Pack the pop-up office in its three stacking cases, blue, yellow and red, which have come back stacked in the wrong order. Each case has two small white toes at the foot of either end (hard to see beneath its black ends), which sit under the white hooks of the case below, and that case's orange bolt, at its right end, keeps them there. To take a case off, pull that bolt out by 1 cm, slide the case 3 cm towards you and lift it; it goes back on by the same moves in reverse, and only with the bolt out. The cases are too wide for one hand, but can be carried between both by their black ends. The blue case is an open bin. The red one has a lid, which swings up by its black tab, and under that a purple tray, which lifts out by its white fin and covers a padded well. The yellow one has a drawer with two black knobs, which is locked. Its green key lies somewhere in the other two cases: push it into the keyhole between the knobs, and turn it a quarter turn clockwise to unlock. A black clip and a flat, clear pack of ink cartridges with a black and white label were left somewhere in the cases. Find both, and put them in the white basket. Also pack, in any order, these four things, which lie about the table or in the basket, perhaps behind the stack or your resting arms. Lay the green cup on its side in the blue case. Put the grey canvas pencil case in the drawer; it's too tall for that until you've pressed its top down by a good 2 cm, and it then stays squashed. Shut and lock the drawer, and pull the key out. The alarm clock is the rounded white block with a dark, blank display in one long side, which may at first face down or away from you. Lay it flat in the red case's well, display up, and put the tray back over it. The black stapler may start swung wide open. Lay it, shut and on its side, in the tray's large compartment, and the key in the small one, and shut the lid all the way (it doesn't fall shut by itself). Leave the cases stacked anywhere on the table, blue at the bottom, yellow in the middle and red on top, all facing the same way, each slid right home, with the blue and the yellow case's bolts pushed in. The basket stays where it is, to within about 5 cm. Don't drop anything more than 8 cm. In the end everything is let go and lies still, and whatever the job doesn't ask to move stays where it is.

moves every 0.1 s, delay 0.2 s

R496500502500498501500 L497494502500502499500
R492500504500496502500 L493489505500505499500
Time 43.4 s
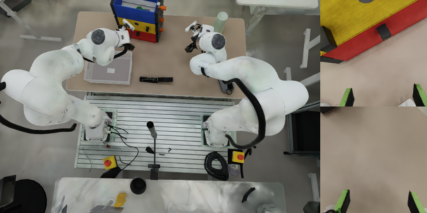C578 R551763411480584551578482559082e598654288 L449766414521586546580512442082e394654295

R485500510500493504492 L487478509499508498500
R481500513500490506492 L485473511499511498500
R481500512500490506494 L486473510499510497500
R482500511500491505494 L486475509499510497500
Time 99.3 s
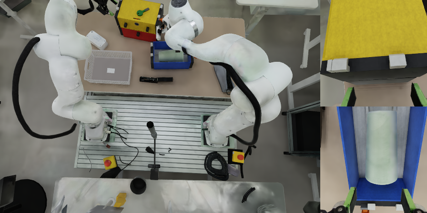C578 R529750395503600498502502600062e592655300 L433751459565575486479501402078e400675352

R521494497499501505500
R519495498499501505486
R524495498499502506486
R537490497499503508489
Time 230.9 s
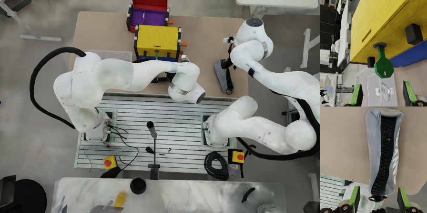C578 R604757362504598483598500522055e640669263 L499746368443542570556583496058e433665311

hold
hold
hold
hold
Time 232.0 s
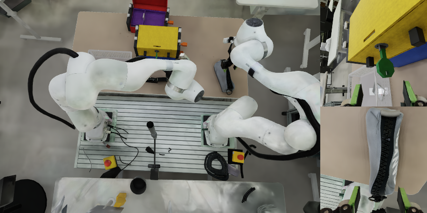C578 R604757362504598483598500522055e640669263 L499744369446547570562578495058e428662309

L489474502497499483500
L486482503497499482500
L482485505497499482500
L477492506497499482488
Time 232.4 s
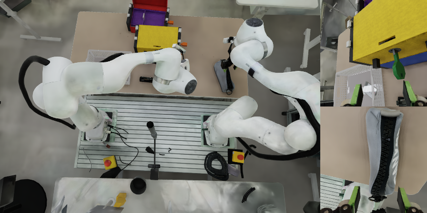C578 R604757362504598483598500522055e640669263 L496733370459562567580560493058e412656299

L474498506497499482488
L474505507497499482484
L474508508497499481493
L479516505497499481492
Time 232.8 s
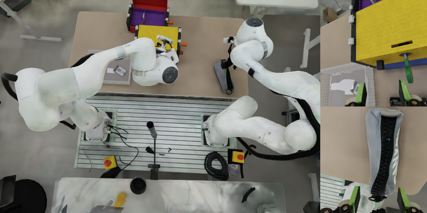C578 R604757362504598483598500522055e640669263 L486729374477574563594534493046e393654287

L483522504497499481500
L489526503497499484500
L492524504498500488500
L495518504499500491500
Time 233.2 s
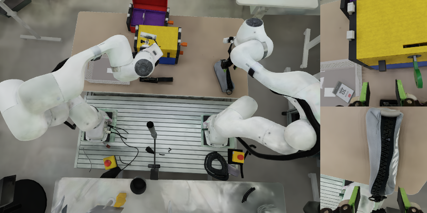C578 R604757362504598483598500522055e640669263 L479737376496581559599510494038e382656280

L497513505500500495500
L498509506
L500508506
L501508504
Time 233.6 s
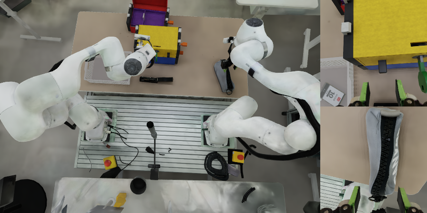C578 R604757362504598483598500522055e640669263 L477743379502582558600502493038e380657279

L500507504500499499500
L499506504
L500506505
L500506504
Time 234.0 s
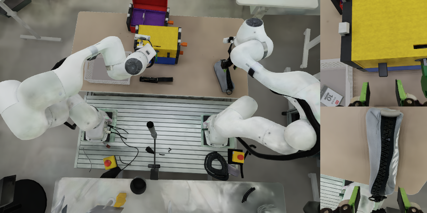C578 R604757362504598483598500522055e640669263 L478745380502582558600502494038e382656280

L500503502
hold
hold
hold
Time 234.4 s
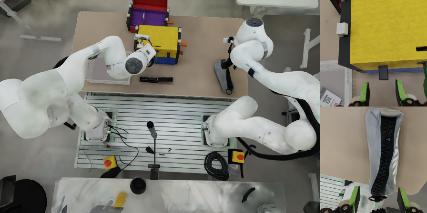C578 R604757362504598483598500522055e640669263 L478747382502582558600502494038e383656282

L501505503499500498500
L501510505
L501518511
L502522515
L502516512
L501508506
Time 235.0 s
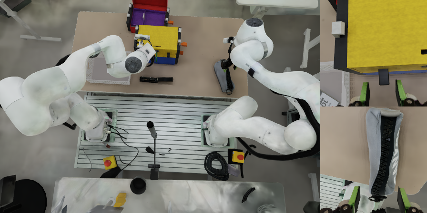C578 R604757362504598483598500522055e640669263 L478752384503582557600500494038e385655284

L500500501
L500500501
L500501501500500500462
L500500501500500500462
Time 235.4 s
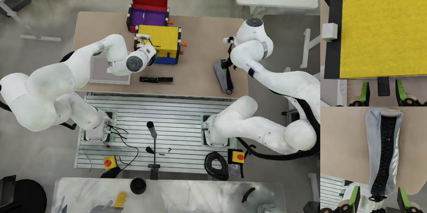C578 R604757362504598483598500522055e640669263 L478755387503582557600500494038e389654287

L500500500500501500464
L500501500500500500473
L499501500500500500482
L499501500500500500483
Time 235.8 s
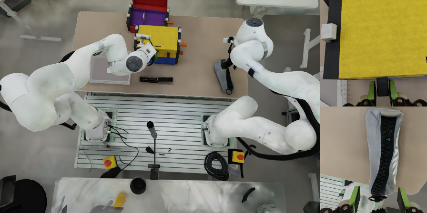C578 R604757362504598483598500522055e640669263 L479755387504582557600500493017e389654287

L499501500500500500483
L499501500500500500483
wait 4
L499501496
L499501491
L499501478
L498501469
L498501463
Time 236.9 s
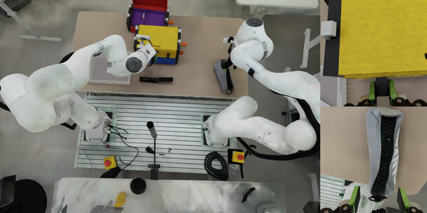C578 R604757362504598483598500522055e640669263 L478755385504582557600500493017e387655285

L498501463
L498501463
L499501462
L499501464
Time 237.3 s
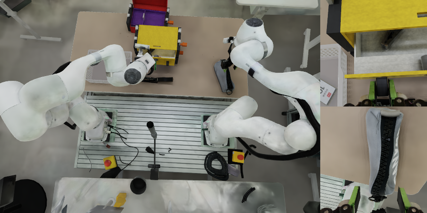C578 R604757362504598483598500522055e640669263 L477755369504582558600500493017e379657278

L499501465
L499500473
L499500480
L500500491
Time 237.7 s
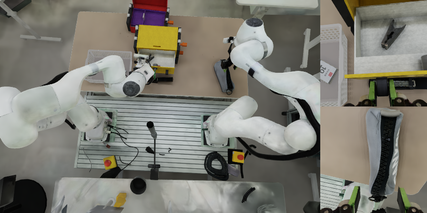C578 R604757362504598483598500522055e640669263 L477755358504582558600500493017e373660274

L500500496
hold
hold
L500500499500500500519
